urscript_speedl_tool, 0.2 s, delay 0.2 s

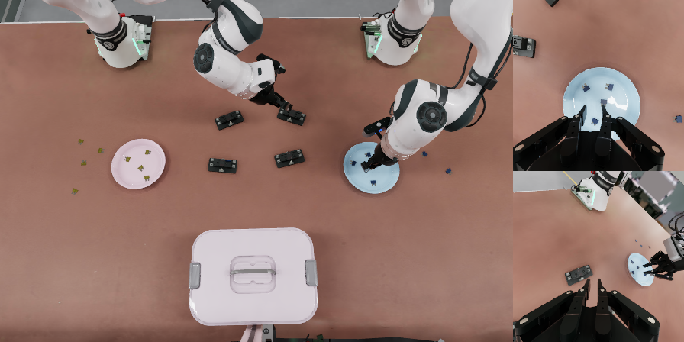R 74 891 550, 61 78 12, 62 -38 -69, 18. L 350 985 375, -7 100 4, 90 5 43, 35. Camera 1034, -2 94 35, 100 2 0

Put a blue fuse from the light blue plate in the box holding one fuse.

speedl(in_tool([0.000, 0.000, 0.000, 0.00, 0.00, 0.00]), a=5) # right
rq_move(202) # right
speedl(in_tool([-0.002, 0.007, 0.019, -0.05, -0.07, 0.12]), a=5) # left
rq_move(155) # left
